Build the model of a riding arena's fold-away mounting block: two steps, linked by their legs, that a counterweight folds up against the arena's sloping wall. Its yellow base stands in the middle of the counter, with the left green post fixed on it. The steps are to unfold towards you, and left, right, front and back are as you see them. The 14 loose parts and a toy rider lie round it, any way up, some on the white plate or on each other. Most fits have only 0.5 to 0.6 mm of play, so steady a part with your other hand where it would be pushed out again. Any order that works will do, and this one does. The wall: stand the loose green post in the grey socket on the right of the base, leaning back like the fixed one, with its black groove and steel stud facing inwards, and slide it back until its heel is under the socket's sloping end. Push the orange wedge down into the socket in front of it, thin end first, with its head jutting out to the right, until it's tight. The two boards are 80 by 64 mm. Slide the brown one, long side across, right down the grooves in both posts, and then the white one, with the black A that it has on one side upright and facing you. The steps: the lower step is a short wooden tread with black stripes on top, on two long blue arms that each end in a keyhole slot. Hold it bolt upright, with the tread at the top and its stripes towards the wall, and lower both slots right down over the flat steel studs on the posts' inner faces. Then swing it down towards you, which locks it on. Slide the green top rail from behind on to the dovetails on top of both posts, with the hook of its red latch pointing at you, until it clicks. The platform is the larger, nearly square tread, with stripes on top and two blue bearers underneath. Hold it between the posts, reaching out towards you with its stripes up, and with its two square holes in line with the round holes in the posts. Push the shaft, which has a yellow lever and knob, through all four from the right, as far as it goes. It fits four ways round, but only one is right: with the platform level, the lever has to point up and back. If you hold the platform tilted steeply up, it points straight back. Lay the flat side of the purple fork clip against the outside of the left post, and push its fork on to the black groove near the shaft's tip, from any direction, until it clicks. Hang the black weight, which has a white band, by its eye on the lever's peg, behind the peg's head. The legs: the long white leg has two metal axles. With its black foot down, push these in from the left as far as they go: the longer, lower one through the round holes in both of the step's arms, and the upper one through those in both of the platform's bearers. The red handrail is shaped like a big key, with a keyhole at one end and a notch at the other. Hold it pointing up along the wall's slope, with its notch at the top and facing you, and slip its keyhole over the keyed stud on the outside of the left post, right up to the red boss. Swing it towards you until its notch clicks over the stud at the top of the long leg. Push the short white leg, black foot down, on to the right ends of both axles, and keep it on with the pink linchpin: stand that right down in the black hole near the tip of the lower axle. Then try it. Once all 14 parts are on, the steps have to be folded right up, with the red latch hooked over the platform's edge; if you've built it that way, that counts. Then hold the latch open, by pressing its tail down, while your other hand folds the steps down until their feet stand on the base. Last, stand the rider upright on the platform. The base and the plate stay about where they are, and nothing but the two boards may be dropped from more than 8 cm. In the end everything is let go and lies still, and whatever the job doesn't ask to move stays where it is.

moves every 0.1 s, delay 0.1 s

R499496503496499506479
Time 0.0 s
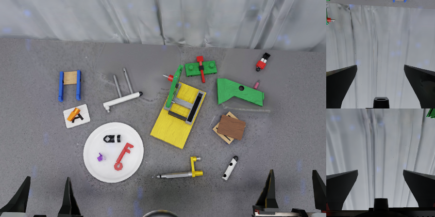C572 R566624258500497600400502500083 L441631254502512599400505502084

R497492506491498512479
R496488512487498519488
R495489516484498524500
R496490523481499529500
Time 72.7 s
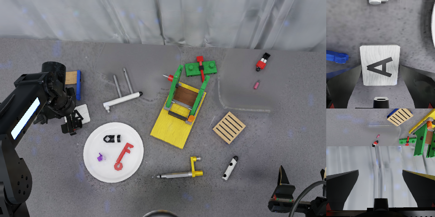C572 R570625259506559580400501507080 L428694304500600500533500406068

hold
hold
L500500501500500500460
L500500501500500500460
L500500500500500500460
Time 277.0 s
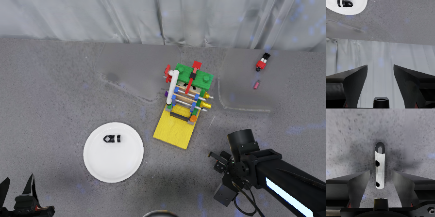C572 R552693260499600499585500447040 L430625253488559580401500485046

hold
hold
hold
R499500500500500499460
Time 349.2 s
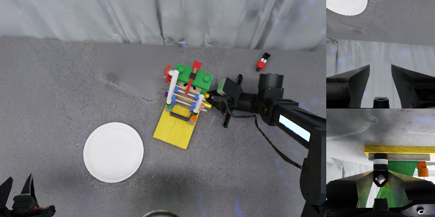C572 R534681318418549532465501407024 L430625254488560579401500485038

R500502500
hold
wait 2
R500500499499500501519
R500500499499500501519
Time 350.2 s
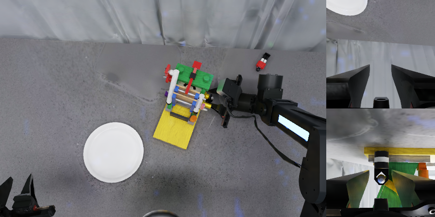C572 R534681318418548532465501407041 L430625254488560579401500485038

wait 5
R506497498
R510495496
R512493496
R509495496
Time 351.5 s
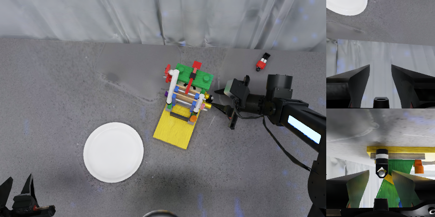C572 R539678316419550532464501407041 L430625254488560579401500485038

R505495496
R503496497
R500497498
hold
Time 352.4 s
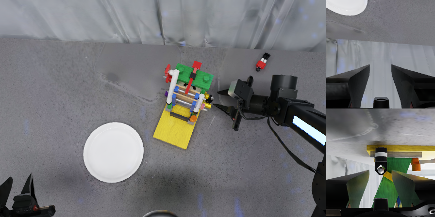C572 R541677315419549532464501407041 L430625254488560579401500485038

hold
hold
R503488500501500500460 L504497512502502501490
R506476498502500499460 L508493525504504501490
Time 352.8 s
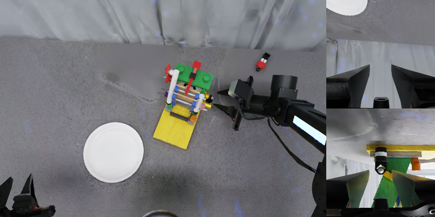C572 R541676315419549531464501407027 L430625255489560579401500486034

R503460501505500496473 L513490538506506501493
R497452504506500494493 L516489545508507501500
R490445510507501487500 L524490553510508501500
R487441515506502482500 L530491557511509501500
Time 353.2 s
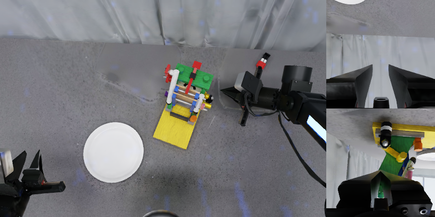C572 R540657317422551536465512407000 L436623271496554584400499496027

R484440519506503475500 L536493557512509501500
R483444520505505471500 L539496555512509500500
R481451517505507465500 L544501550512508500500
R480455515504509462500 L547505546512509499500
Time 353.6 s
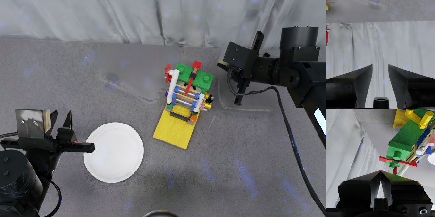C572 R532633325444569546470535411000 L451624292506544590400498508027

R482474512502510460500 L551509540511509498500
R486493508500510459500 L553512536511509498500
R493526504495508465500 L556516528511508497500
R497544503492506472500 L557519523511508497500
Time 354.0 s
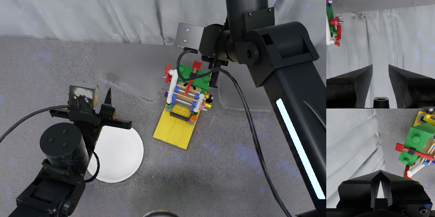C572 R523627329484584552484550415000 L472630306518532593402498520027

R503548503492504482500 L557522515511508496500
R503543502493503489500 L557525510510508496500
R503531503497502495500 L551525503509507496500
R502525503 L545524498508507496500
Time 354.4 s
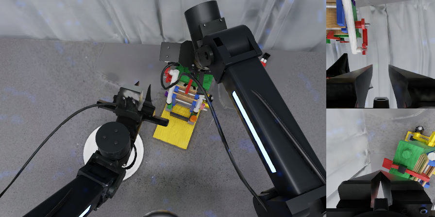C572 R523644329500590543489543410000 L494640311530520593405499531027

R500513503 L535520499506505496500
R500503504 L528518501504504497500
R500497504 L517511509502502499500
R500498503 L510508514
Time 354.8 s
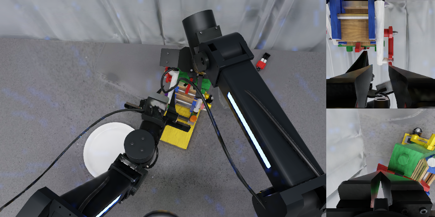C572 R523647329500590543489543410000 L506645313537512592407501537027

R501499502 L504507510
R500499502 L500510503
L499511499
L499509499
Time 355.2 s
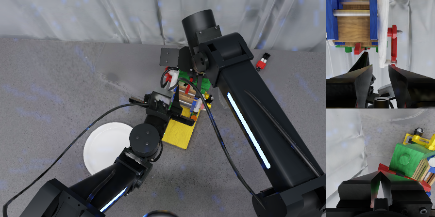C572 R523647329501590544489544411000 L507645315536511592407501537027

L499509499
L499509499
L499507500
L499504500
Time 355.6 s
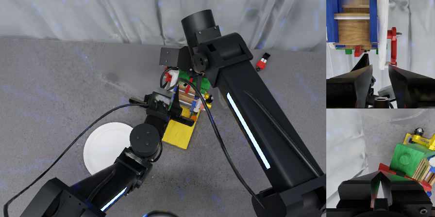C572 R523647330501590544489544411000 L507646315536513592407500537027

L499503499
hold
hold
hold
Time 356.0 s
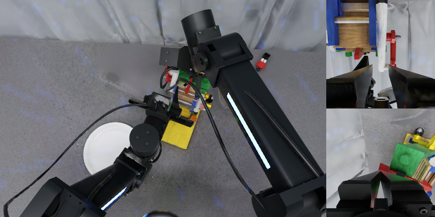C572 R523647330501590545489544411000 L507647315536514592407500537027

hold
R500502500 L503500506
R500504500 L506501511
R501505500 L506501513501500500500
R501503499 L503501508
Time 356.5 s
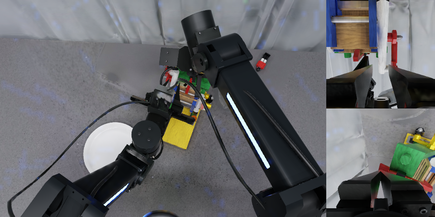C572 R523648330501589545489544411000 L508647318537513592407500537027

R500502500 L502501506
R500503500 L503500507
R500503500 L503501507
R501505499 L502502504
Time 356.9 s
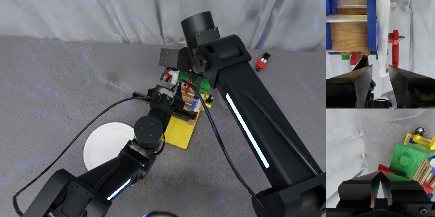C572 R523649330501589545489545411000 L509648320537512592407500537027

R501506499 L501501502
R501505499
R500503500
hold
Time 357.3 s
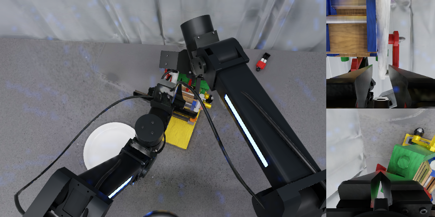C572 R523651330501589545489545411000 L509648320536513592407500537027

R501502499
R501502499
hold
hold
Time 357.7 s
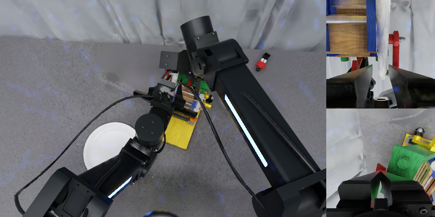C572 R523651330501589545489545411000 L509648321536513592407500537027

hold
L500500500500500500473
L500500500500500500473
L501500499500500499486
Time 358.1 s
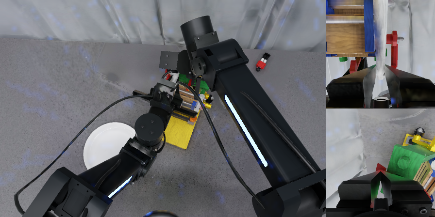C572 R523651330501589545489545411000 L508648321536513593407500536015

L501500499500500499486
L501500499500500500486
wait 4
L497502493
L494505485
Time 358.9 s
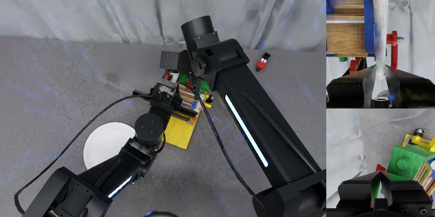C572 R523651330501589545489545411000 L508648320536512593407500536015

L492509481
L493511482
L493514484
L494516485
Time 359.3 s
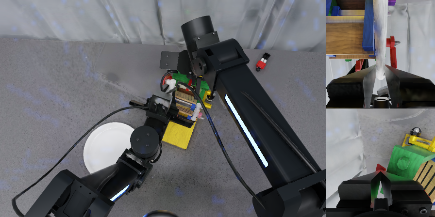C572 R523651330501590545489544411000 L506651313536512593407500536015

L495518487
L496518490
L497513493
L498513495
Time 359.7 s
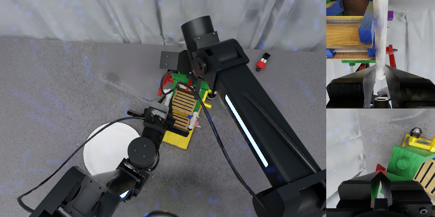C572 R523651330501590545489544411000 L504657309536512593407500536015

L499512497
L499510498
L499509498
L500505499
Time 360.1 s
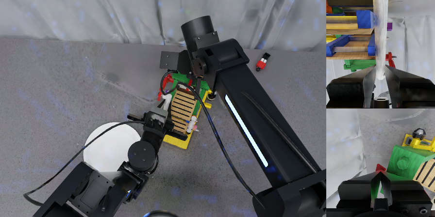C572 R523651330501590545489544411000 L504661308536513592407500536015

L500504500
L500504500
L500505500
hold
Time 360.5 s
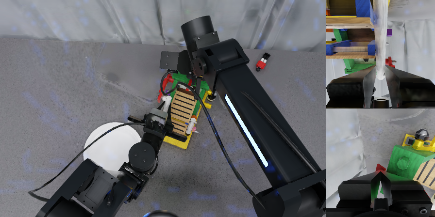C572 R523651330501590545489544411000 L504664308536513593407500536015

hold
hold
hold
L500500500500500500514
L500500500499500500513
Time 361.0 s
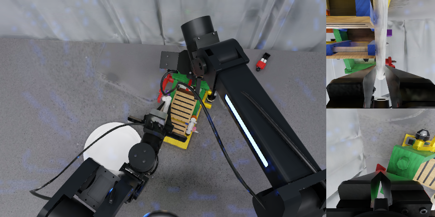C572 R523651330501590545489544411000 L504664308536513593407500536021

L500500500499500500511
hold
L499498501
L499498501
